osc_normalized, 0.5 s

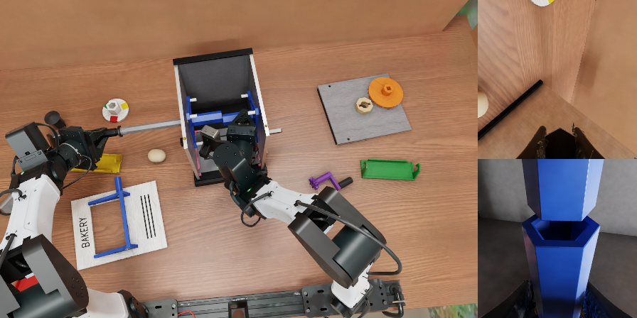R 442 -51 160, 96 -19 -19, 20 1 98, 29. L 432 300 158, 69 -44 -57, 65 6 75, 18. Camera 54 -9 947, 34 -2 -94, -9 -100 -1

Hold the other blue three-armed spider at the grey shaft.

[0.061, 0.005, 0.001, 0.000, 0.000, 0.000, 1.00, 0.000, 0.000, 0.000, 0.000, 0.000, 0.000, 0.76]
